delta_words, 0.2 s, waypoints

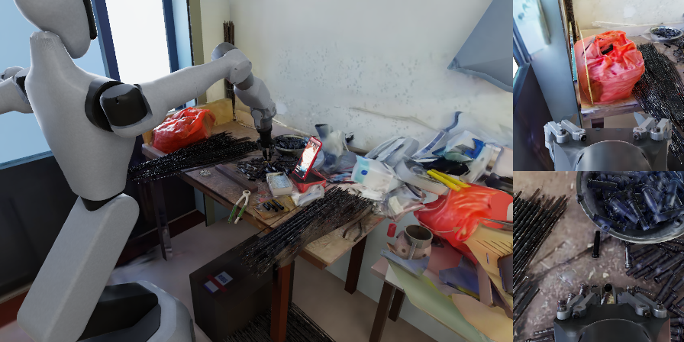R 59 680 1394, 12 95 28, 91 0 -41, 18. L -722 461 1421, 67 58 45, 56 -1 -83, 90. Camera 681, 0 47 88, 100 0 0

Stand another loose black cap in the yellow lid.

R right 1 down 2 near 2 tipaway 0 close 9
